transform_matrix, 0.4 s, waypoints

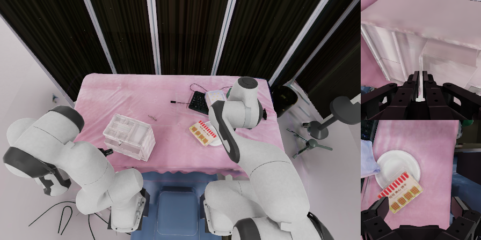R 330 -245 309, -1 -1 -100, -100 0 1, 85. L 224 364 145, 51 -81 -28, 34 -10 94, 6. Camera -112 -8 1159, 48 -1 -88, 3 -100 2
right matrix: 0.004 -1.000 -0.005 0.330 -1.000 -0.004 -0.014 -0.245 0.014 0.005 -1.000 0.309; gripper: 0.085
left matrix: 0.789 0.336 0.515 0.224 0.574 -0.105 -0.812 0.364 -0.219 0.936 -0.275 0.145; gripper: 0.006

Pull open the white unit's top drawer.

left matrix: 0.791 0.333 0.513 0.180 0.572 -0.104 -0.814 0.379 -0.218 0.937 -0.272 0.145; gripper: 0.000
